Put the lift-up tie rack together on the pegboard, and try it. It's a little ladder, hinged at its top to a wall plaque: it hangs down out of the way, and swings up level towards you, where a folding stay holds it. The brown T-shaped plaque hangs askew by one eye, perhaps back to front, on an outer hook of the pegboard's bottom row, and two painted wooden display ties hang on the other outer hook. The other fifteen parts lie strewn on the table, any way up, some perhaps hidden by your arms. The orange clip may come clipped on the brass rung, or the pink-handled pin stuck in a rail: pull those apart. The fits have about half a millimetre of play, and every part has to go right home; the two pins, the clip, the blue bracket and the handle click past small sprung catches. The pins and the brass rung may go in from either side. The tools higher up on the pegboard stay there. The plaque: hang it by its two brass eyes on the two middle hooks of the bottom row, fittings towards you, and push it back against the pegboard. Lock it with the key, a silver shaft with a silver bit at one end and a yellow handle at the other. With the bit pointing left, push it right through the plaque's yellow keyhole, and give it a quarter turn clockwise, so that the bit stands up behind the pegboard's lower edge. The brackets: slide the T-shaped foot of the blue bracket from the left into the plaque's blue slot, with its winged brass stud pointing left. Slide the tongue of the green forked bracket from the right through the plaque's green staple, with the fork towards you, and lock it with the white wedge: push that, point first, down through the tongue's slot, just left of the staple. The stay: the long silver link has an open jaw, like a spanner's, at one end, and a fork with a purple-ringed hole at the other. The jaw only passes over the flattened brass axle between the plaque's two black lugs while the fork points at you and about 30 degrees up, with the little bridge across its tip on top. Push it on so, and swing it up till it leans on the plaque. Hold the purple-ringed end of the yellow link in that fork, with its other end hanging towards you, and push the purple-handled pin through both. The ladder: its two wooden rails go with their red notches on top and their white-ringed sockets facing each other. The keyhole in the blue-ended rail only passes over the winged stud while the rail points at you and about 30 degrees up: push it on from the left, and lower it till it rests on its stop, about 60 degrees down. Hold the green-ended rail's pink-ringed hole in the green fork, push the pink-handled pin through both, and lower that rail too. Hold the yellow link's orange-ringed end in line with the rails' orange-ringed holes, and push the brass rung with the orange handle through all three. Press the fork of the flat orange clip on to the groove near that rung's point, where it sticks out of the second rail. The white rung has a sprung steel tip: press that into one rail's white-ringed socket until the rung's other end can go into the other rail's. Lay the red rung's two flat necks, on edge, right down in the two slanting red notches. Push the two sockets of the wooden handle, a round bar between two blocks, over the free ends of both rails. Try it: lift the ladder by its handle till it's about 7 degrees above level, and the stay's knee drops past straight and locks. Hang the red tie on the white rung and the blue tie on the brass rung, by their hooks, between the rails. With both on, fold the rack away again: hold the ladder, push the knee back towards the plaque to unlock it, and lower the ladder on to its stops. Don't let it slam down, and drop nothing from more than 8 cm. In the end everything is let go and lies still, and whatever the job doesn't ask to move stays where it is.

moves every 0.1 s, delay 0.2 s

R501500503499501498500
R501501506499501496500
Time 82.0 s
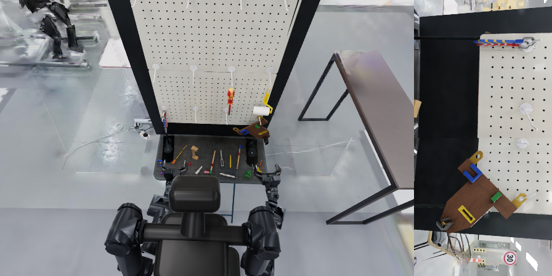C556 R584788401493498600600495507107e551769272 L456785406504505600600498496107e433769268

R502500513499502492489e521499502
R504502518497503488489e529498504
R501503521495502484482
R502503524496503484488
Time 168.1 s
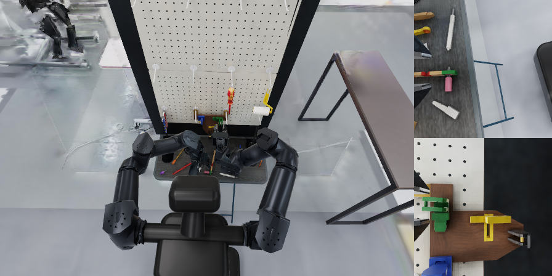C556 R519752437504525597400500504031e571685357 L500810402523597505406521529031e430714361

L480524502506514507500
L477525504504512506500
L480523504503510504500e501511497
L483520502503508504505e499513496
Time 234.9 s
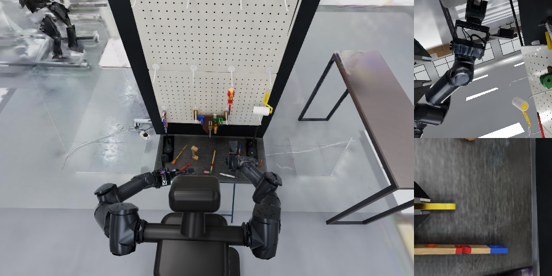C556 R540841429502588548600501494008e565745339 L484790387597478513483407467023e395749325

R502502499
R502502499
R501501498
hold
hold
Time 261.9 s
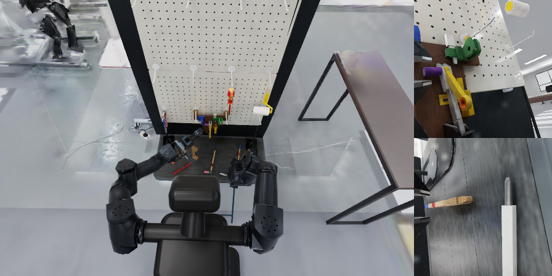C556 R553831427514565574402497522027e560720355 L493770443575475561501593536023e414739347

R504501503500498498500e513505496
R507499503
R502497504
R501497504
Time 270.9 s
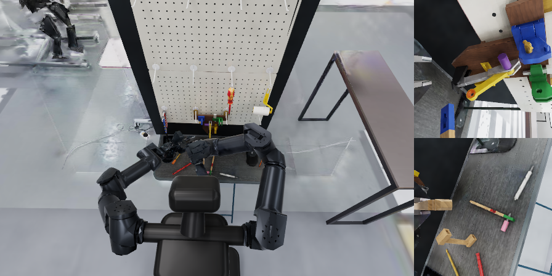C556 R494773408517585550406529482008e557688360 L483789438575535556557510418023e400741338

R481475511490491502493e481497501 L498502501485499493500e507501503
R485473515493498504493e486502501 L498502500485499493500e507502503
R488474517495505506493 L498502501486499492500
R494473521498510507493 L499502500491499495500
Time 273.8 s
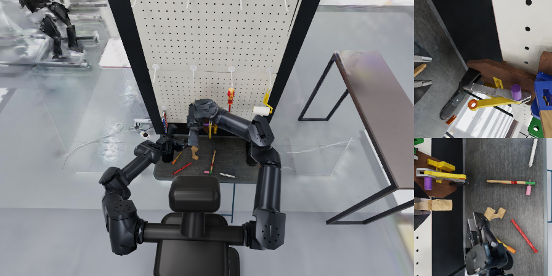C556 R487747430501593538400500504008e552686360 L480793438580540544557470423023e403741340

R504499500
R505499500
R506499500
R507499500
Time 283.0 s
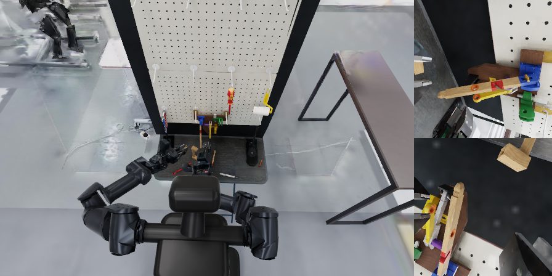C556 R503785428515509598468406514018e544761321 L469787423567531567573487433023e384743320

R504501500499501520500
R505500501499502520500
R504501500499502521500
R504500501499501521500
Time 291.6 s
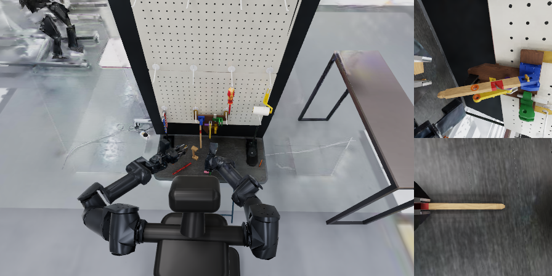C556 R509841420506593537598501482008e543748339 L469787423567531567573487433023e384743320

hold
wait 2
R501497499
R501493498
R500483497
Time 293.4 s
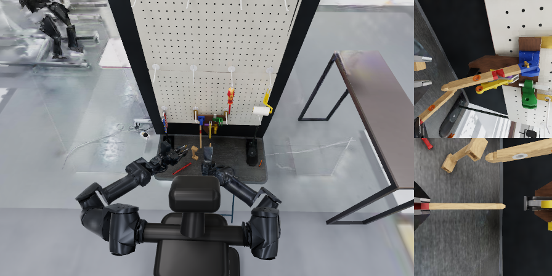C556 R504808410507569572600495495008e567758321 L471785418569532565569498427023e382741318

R494472489514495497493 L509496473508509510505
R493481489509495498493 L507497479505507506500
R494482489509496498493 L507497480506507506500
R494472488515495496493 L509495474509509509500
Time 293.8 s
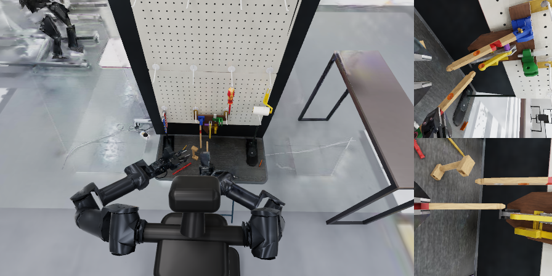C556 R502800406505559581600493500008e571759318 L473784410572533561562510422027e378738316

R493482489509496498493 L508496480505506506500
R494483489509496498493e504503490 L507496480506507506505
R493472488515495496493e506503489 L508494474510510510505
R493483488509496498493 L507496481506507506500
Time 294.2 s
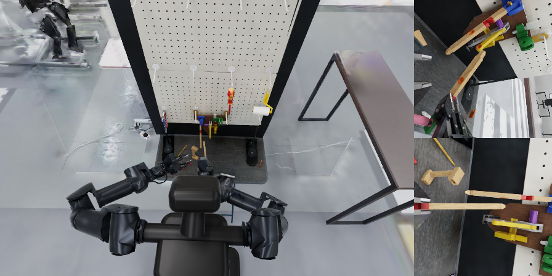C556 R500790403502542591599487504008e574759315 L476783401575535557551526418028e375735314

R494485490508496499493 L507495482505506505500
R495478491511496498493 L507495480507507507500
R493480490510496497493 L508495480506507507500
R495483492508497498493 L506497484505506506500
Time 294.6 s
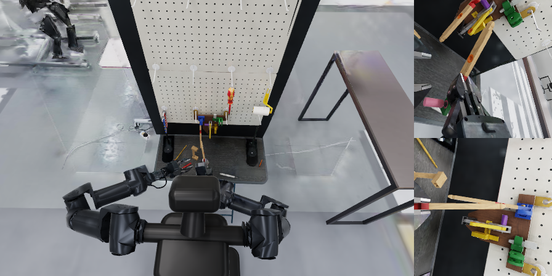C556 R497782398497528596598483508008e576759312 L479781392577537552538539416031e373732313

R496485494507497499493e502501494 L505497486504505504500
R497487496506498499493e502502494 L504497488503504504500
R498492496504498499493 L503498491503503503500
R498492497504498499493 L503497493502503502500e499501496
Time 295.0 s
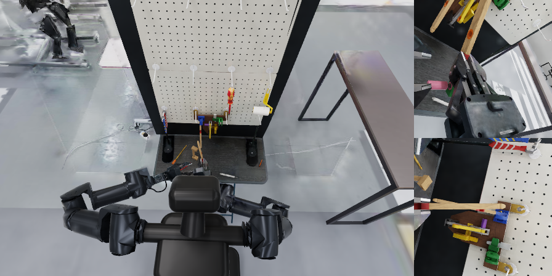C556 R495776395494517598597480509008e578759311 L481780386578540549529547417031e371731312

R498493497503499499493 L502499494502502502500
R498492498503499499493 L502498494502501502505
R498492498504499499493 L502498493502502502505
R498492498504499499493 L502499493502502502500
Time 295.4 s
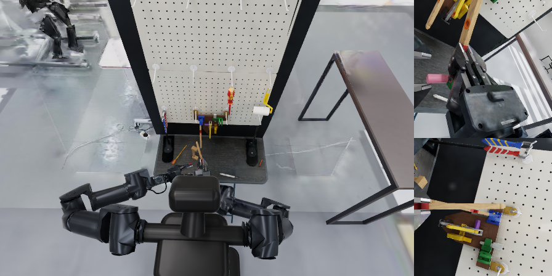C556 R494773394492513599597478510008e579758311 L482779384578540548525550417033e371730311

R499495499 L502500496
R500496501e499502496 L501500498
R500497501e499502496
hold
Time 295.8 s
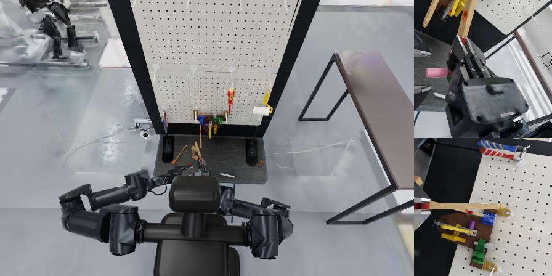C556 R494771393492510599597476511008e579758311 L482779382578541548523552418036e370730311

hold
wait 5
L502501502502500500500
L504502503504499500500
L510505505507497500500
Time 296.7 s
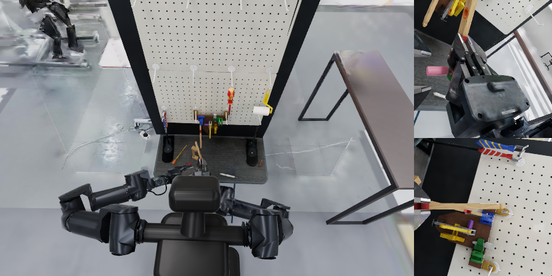C556 R494771393492510599597477510008e579759310 L482779382578541548523553419036e371731311

L514509506509496501500
L510508501505498500500
L508507501504499500495
L508506505506498500495
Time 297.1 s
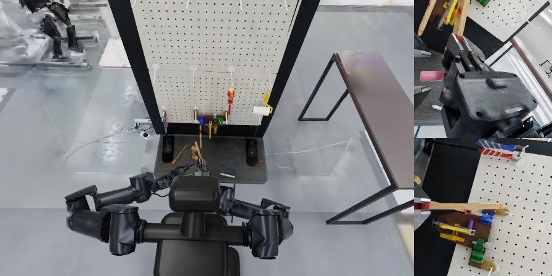C556 R494771393492510599597477510008e579759310 L486781384576535555525562426036e374735312

L510507503504498500500
L506507502502499500500
L506505502502499500500
L506505503
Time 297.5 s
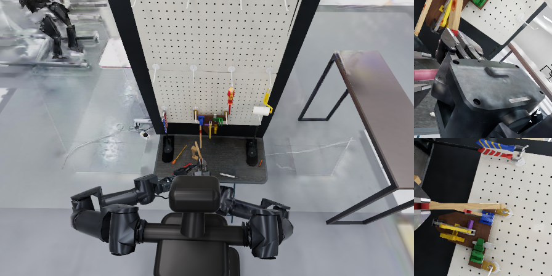C556 R494771393492510599597477510008e579759310 L489782387574531559527567431032e377738313

L507504502501500500500
L504503502
L503502502
L503502503
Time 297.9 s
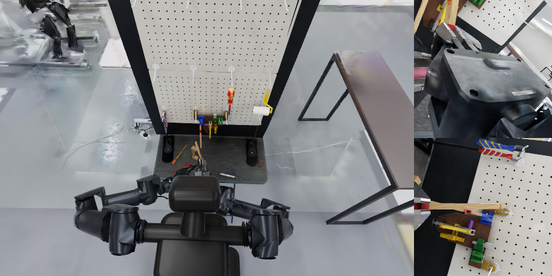C556 R494771393492510599597477510008e579759310 L491783387574530560527569433032e379740314

L502502502
hold
L500501501500499500469
L501500501500499500469
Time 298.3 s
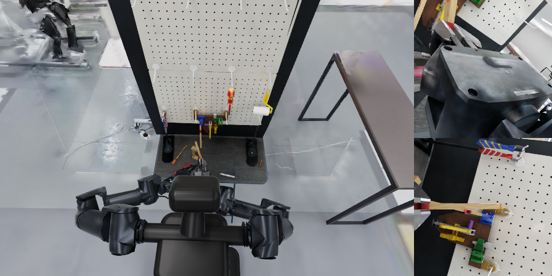C556 R494771393492510599597477510008e579759310 L491784388574530561527569433032e379741314

L501500500500500500480
L501499500500500499486
L501500500500500499486
L501500500500500500486
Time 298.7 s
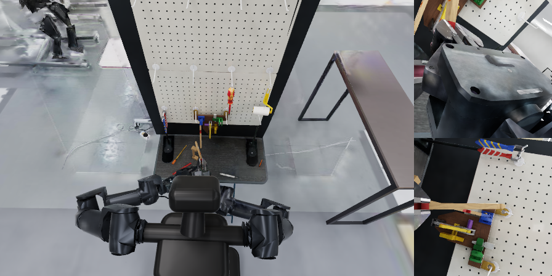C556 R494771393492510599597477510008e579759310 L491784388573530561527569433015e379741314

hold
hold
hold
hold
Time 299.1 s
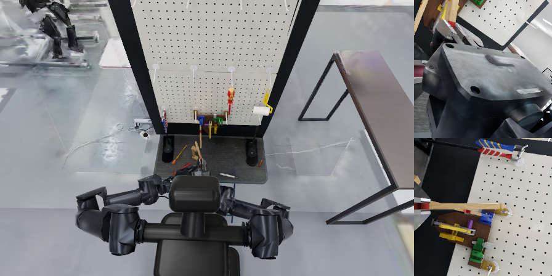C556 R494771393492510599597477510008e579759310 L491784388573530561527569433015e379741314

L500500500
L498500499
L496501499
L494501499
L492501499
R502501501 L491502500
R502501501 L490502500
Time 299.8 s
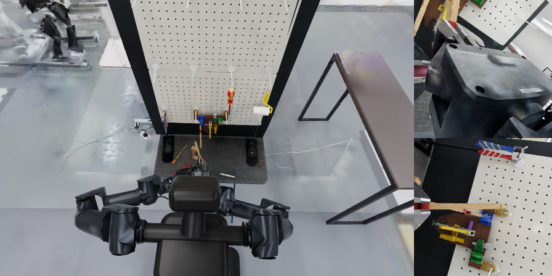C556 R494771393491510599597477511008e579759310 L490784388573531561527569433015e378740314

R502501501 L490502499
L491502499
L493502500
L492503500
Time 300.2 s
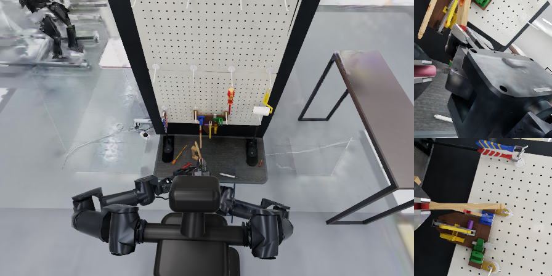C556 R494771393492510599597477510008e579759310 L487785387573530561527569433015e376738312

L491503500
L492503499
L495502500
L498501500
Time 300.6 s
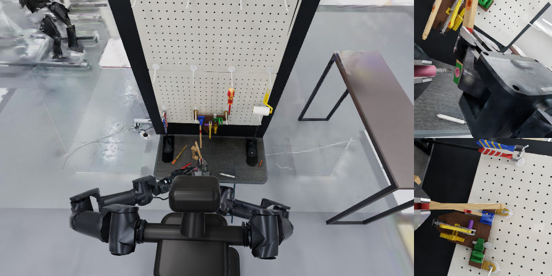C556 R494771393492510599597477510008e579759310 L484785387573530561527569433015e375737312

hold
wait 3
R501500502500498499493
R503500504500496497493
R507499509500493493493
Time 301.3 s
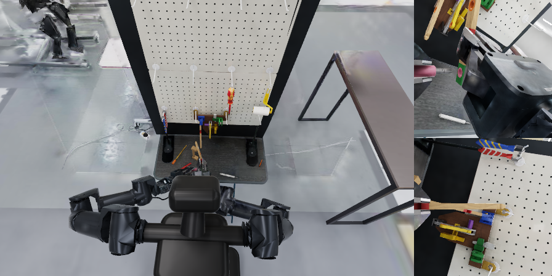C556 R494772393491510599596476512008e580758310 L484786387573530561527569433015e375737311

R509498513500489491493
R513497517500487489493
R515497518500487487493
R515496518500487487493
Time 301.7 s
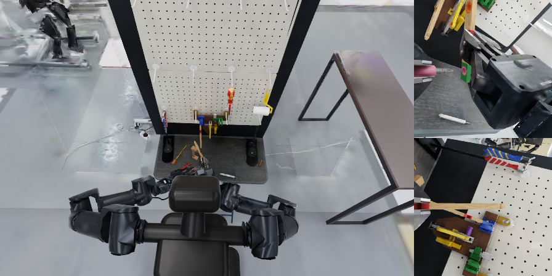C556 R497772397480513597591467524008e586753313 L484786387573530561527569433015e375737311

R514496518500487488493
R515497518500487487493
R515498519500486487493
R516498520500487487493
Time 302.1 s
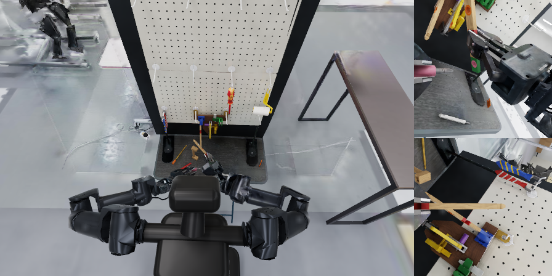C556 R502773404461521590575451544008e597741317 L483786387573530561527569433015e375737311

R517497520501487487493
R516497519500487487493
R517498519500487487493
R515497519500487488493e507485505
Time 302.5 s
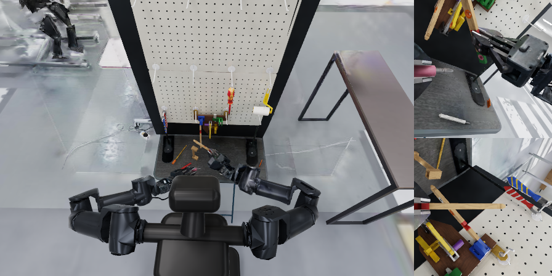C556 R508773411448531580554439559008e603732320 L483786387573530561527569433015e375737311

R516499520500487488493e504487505
R515498520500487488493
R516498520501488487493
R512498516502488487493
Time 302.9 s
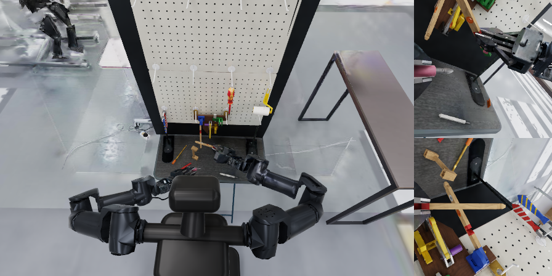C556 R513774417439543567528433569008e605726323 L483786387573530561527569433015e375737311

R509499513502489486493
R504499509502490485493 L501498505502501500490
R499499506503490485493 L503495510504501501490
R498499505504490486493 L506489522508500503490
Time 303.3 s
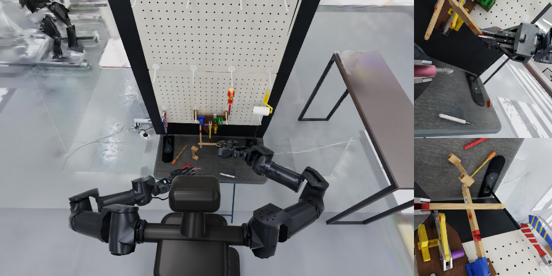C556 R518775422439555558502429570008e605721327 L483786388573530561527569433015e376737312

R498500504504491486493 L510483530511500504490
R498499503503495491493 L507487523508501503490
R497499502502495492493 L507487522509501503490
R499501501502493490493 L509485528511501504490
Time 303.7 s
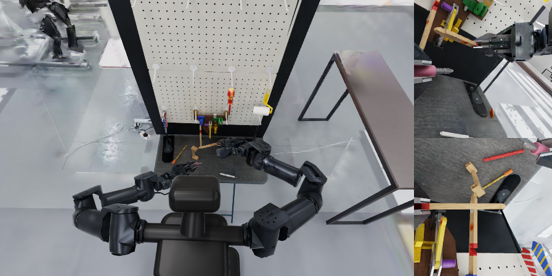C556 R518775424444563554481427565008e603718331 L486781396573526564524578442015e379739316

R498499503503493490493 L511484529511501504490
R499500503503494490493 L509484530511500504490
R498500502503493489493e494499507 L510484530511501504490
R498500502503493490493 L509484528511501504490
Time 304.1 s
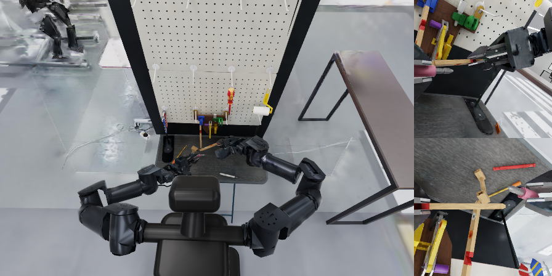C556 R518776424449569551464429561008e601717333 L489775408572519567519587455015e383740322

R497500503502494491493 L509484529511501505490
R498501502502494489493 L511484531512501505490
R497499503503493490493 L510484529511501504490e517503515
R498500502503493490493 L509484529511500504490e517502515
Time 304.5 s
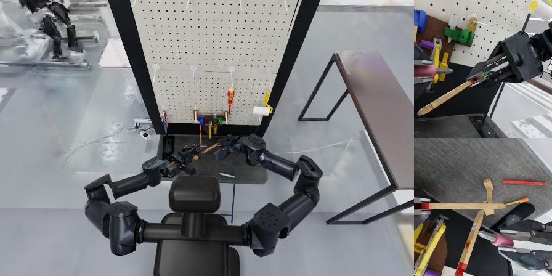C556 R518777425456576549448434555008e599716336 L492769420571513569512595470015e388741328

R500501503503493489493 L509483531512500504490
R498500502502493490493 L510482529511501503490
R498499503503493489493 L510484529510501504490
R498500503503493488493 L511483531511501505490
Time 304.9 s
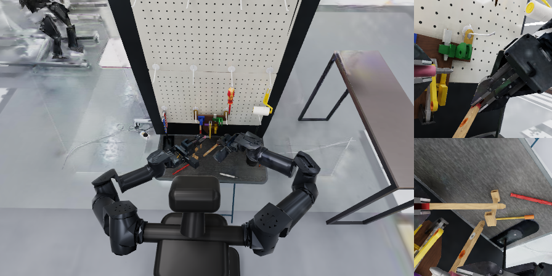C556 R519778425463580548433442547008e597713339 L496763431572506570507599485015e395740335

R497500502502494491493 L510485526510501503490
R498500503503493489493 L511489523507500502490
R500501503504491486493 L513493522506500503490
R497500502502494491493 L511493514504501502490
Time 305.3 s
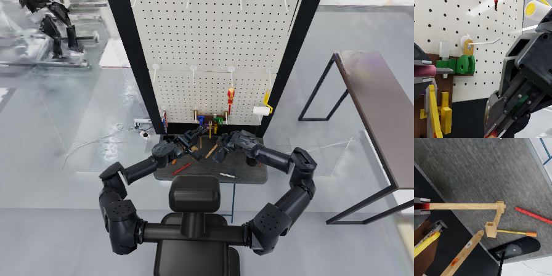C556 R519778426473583548421452538008e594711342 L499759442572500570502600498015e402738342

R498500503502494490493 L509496510
R500501503503491486493 L511498510
R498500503504490485493e488497509 L511498508
R499500504504491484493e488497509 L507498505
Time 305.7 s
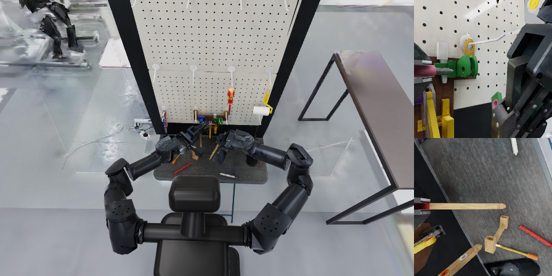C556 R519779427482586548410466527008e591709346 L503757447572499569500600501015e408737345

R497501503504491485493 L504499502
R497501503504490485493 L504498500
R499499505503491486493 L503498500
R499496506503492488493 L502498500
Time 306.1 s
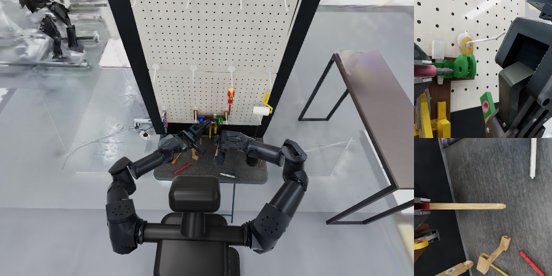C556 R519780428495586552402487513008e586707349 L505757448572499569500600501015e410737347

R499493506502495492493 L502499500
R498493505501498496493
R499493506
R499495504500499499493 L501499499
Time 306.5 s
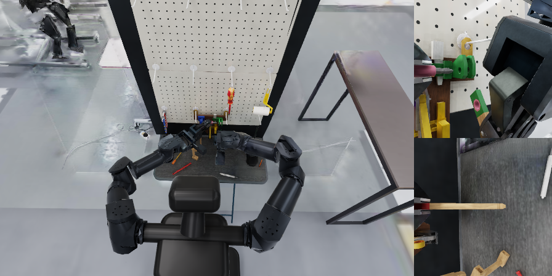C556 R519779431502584554400499505008e582704352 L505757449572499569500600501015e411737347

R499494504 L501499499
R498494504
R498496503
R498497501
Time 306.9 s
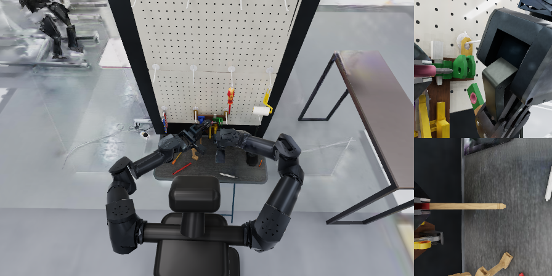C556 R520777432503584553400500505008e581703352 L505757449572499569500600501015e411737347

R498498500
R498498500
R498498500
R498498500
R498499500
hold
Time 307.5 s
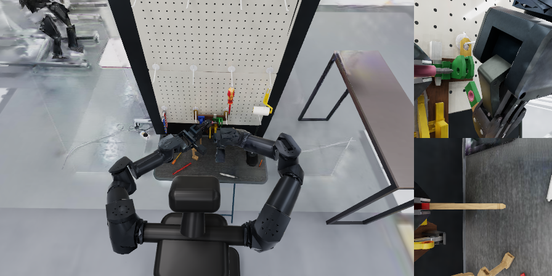C556 R520776432502584554400500505008e581703353 L505757448572499569500600501015e411737347

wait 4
R500499501501500500493 L500499500501499500490
R500498503 L500499500502497500490
R501496505502499500493 L500500499502497500490
R502494507 L501501498501498499490
R502494506 L501501498
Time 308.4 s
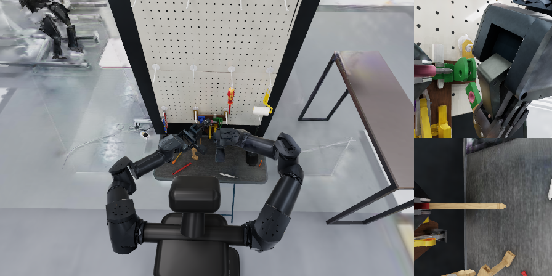C556 R519776433501584555400499503008e581702353 L505756449570498571500600504015e411737347

R502493507 L502501498
R501492507
R501490508
R502488509
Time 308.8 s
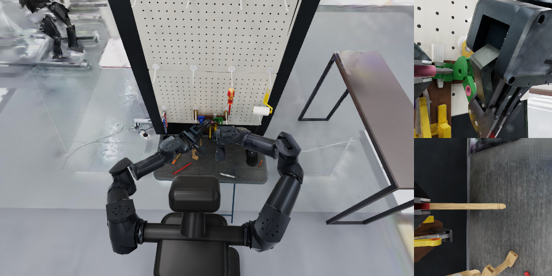C556 R519774434501584554400500503008e580701353 L505756448569497572500600504015e411738346

R502487511
R502487511503502500493
R502485512504502501493
R502482514504502501493
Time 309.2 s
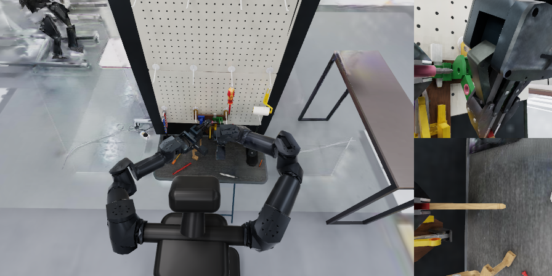C556 R519774434502585553400501502008e580701353 L505756448569497572501600504015e411738346

R502482514504502501493
R502481515504502501493
R502480516504502501493
R502480516505502501493
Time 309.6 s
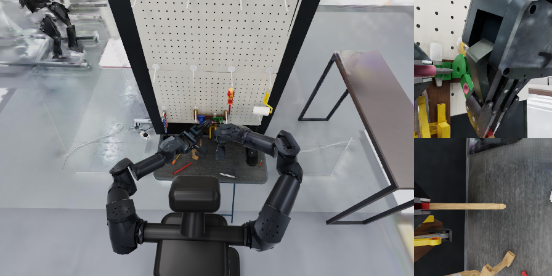C556 R519774434502585552400501502008e579700354 L505756448569497572501600504015e411738346

R502481516506502501493
R502481516506502501493
R501481516505502502493
R501481516505502502493
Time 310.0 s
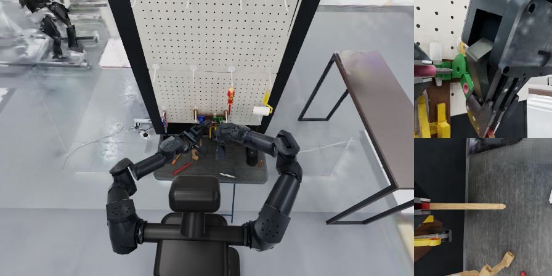C556 R519773434502585552400501501008e579700354 L505756448569497572501600504015e411738346

R502481515505502501493
R502481515505502501493
R502481515505502501493
R501481515505502501493
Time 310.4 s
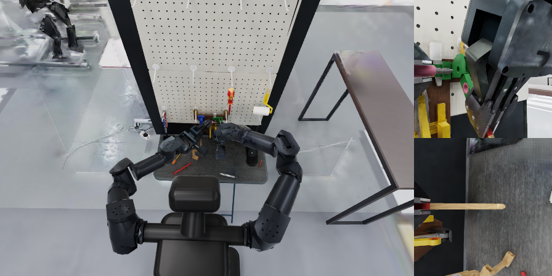C556 R519773434502586552400501501008e579700354 L505756448569497572501600504015e411738346

R501481515505503501493
R502481515505503501493
R501481515505502502493
R501481515505502502493
R500500500500500500493
hold
